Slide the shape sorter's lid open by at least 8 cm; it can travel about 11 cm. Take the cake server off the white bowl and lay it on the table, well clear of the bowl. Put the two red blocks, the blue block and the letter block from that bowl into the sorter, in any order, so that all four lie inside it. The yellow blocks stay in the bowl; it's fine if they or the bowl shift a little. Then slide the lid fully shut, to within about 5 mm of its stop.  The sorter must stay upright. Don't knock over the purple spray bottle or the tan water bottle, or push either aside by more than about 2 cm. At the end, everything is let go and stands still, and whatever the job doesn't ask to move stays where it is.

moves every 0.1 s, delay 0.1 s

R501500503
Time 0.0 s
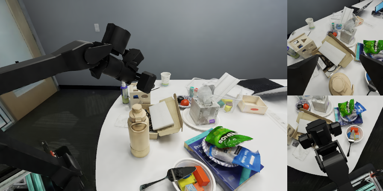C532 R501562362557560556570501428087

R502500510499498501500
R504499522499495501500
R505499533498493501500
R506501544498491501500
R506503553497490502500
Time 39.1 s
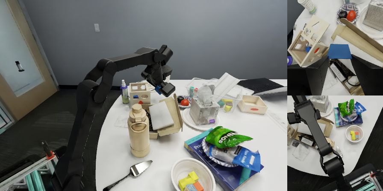C532 R517593406516583553569529433041

R456516572505462481490
R455516564505465482490
R457514554505470484490
R460513544505475487490
R469511532504482490490
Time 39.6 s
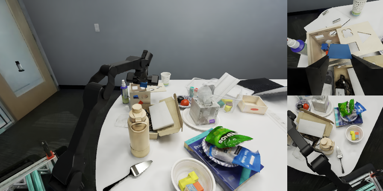C532 R496601438503575566599507488041

R481506518503489494490
R493502507501496497490
hold
hold
hold
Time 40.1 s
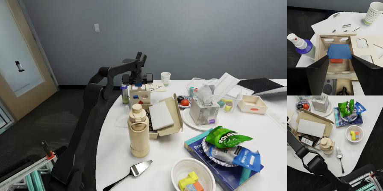C532 R489603445500573568600499501040

hold
R500506502
R500511505499500500490
R500515506498500500490
R499515506
R500512505498500500490
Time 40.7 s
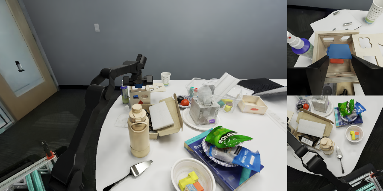C532 R489608447499574567600499502040

R500513505
R500513506
R500514507
R500515506
R500511505
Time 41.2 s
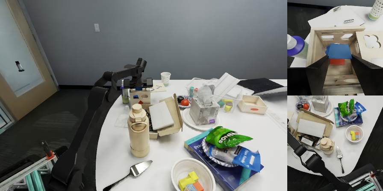C532 R489614449499575566600499502040

R500509504
R500508503
R500504502500500500519
R500502501500500500519
R501500500500500500518
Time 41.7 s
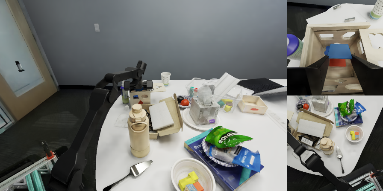C532 R489618451499575566600499502049

hold
hold
hold
hold
hold
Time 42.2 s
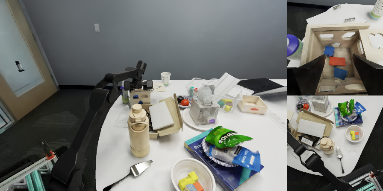C532 R489618451499575566600499502057

hold
R500487494
R500476488
R500466484
R500462483
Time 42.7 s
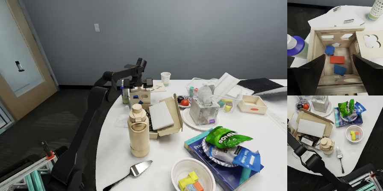C532 R489612448499575566600500502057

R503473483500501500500
R506483484
R512485476500503500493
R515480467500505500493
R517474463500506500492
